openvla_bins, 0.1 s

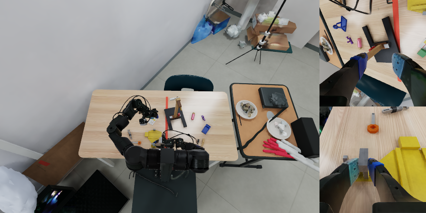R -45 283 1310, -94 11 33, 5 -88 46, 11. L -30 77 1209, 60 47 65, -76 8 64, 33. Camera 1328, 0 -46 -89

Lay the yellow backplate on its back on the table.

128 128 127 128 127 129 0 128 128 128 128 128 128 90
